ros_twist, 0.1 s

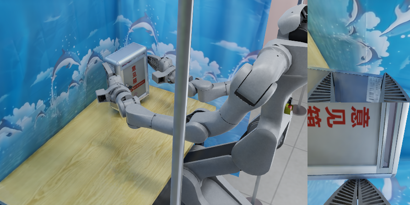R 695 -242 240, 95 -31 3, -2 1 100, 0. L 762 -4 235, 79 -59 -16, 18 -2 98, 113. Camera -222 1163 1206, 42 -68 -60, -85 -53 0

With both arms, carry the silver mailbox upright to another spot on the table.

right_twist: {linear: {x: -0.013, y: 0.096, z: 0.004}, angular: {x: 0.01, y: -0.01, z: 0.07}}
right_gripper: {position: 0.000}
left_twist: {linear: {x: -0.012, y: 0.086, z: -0.007}, angular: {x: 0.02, y: -0.01, z: 0.03}}
left_gripper: {position: 0.112}
